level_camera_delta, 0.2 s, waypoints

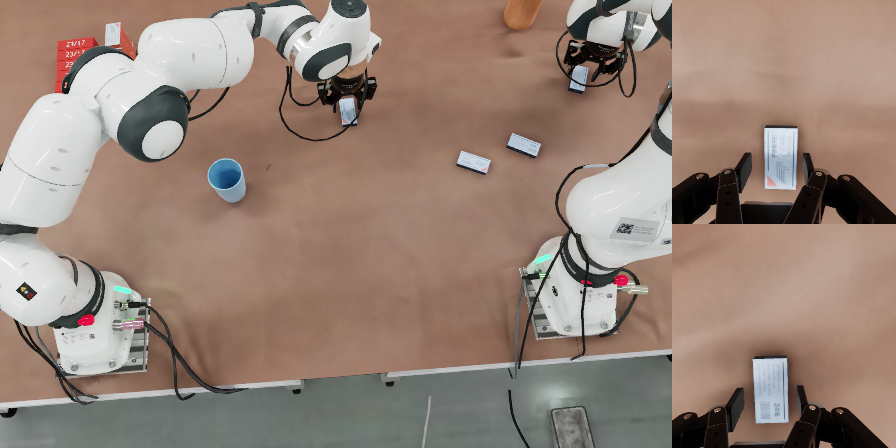R 621 1155 826, 0 100 0, 95 0 -31, 58. L 15 1153 733, 0 100 0, 99 0 13, 58. Camera 1184, -1 94 34, 100 1 0

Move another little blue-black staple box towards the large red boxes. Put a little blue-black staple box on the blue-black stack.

R500513500500500500499 L503515497500500500499
